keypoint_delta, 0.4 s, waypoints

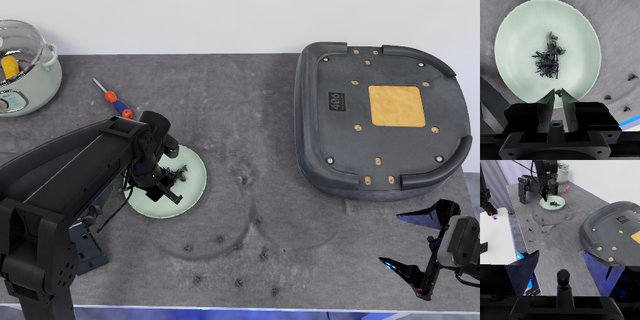R 261 667 213, -70 57 43, 52 -1 86, 87. L -210 800 369, -1 100 2, 78 2 -63, 13. Camera 850, -2 87 49, 100 2 0

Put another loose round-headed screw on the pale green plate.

R500500500497499496503501503 L505516515490500503513501488
